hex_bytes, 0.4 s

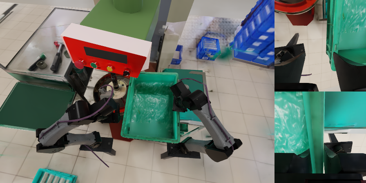R 239 717 302, 4 91 40, 99 1 -14, 19. L -125 680 234, 30 84 45, 95 -27 -14, 69. Camera 976, 1 86 51, 100 -1 0

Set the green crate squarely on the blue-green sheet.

83482280A8217FB7F5FFF7CB5CD72E7608967B2332
